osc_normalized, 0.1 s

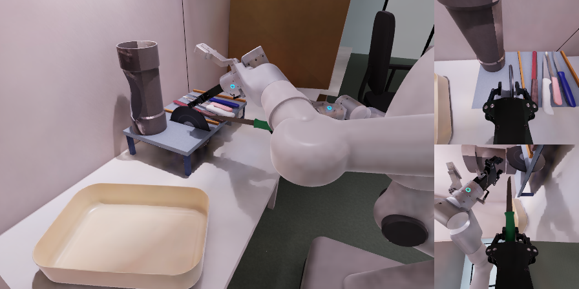R 403 27 182, 76 64 -11, -6 -9 -99, 26. L 673 28 206, 82 -4 -58, -5 -100 -1, 37. Camera 257 703 541, 38 -76 -54, -89 -45 0

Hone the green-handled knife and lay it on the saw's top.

[0.029, -0.032, 0.001, -0.063, -0.025, 0.006, 1.00, -0.049, 0.052, 0.022, 0.000, 0.000, 0.000, -0.09]
